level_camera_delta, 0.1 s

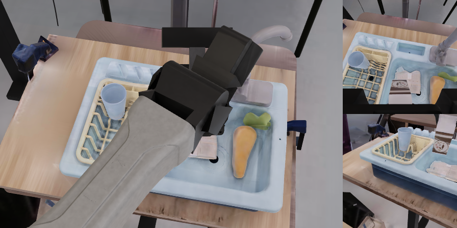R 26 593 343, -6 78 62, 100 5 4, 35. Camera 786, 0 85 52, 100 0 0

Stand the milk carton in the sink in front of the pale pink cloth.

R513518484474513500493
